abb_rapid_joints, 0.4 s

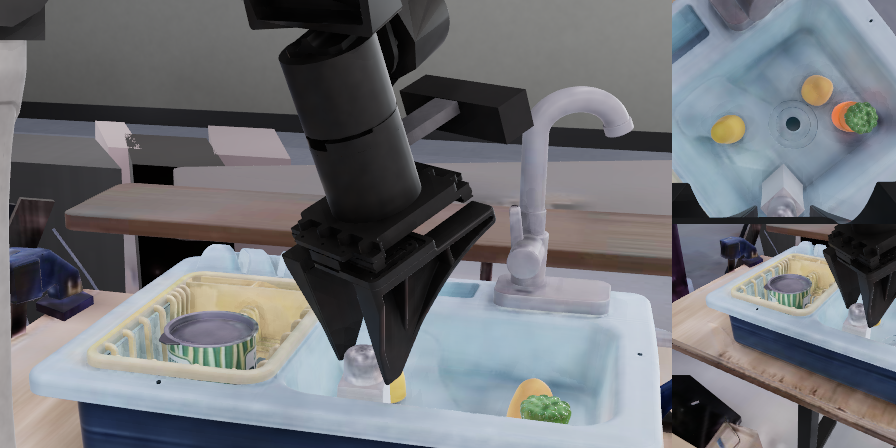R joints -16 95 78 -53 8 20, 322 -101 101, 28 -22 -93, -61 -79 1, 45. Camera -256 -242 356, 93 26 -28, 27 -96 0
MoveAbsJ [-15.9,95.2,78.1,-53.5,8.0,20.1], vmax, fine, tool0;
g_MoveTo 44.9;

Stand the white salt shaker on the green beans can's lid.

MoveAbsJ [-16.0,95.5,78.5,-53.9,7.6,20.0], vmax, fine, tool0;
g_MoveTo 0.0;
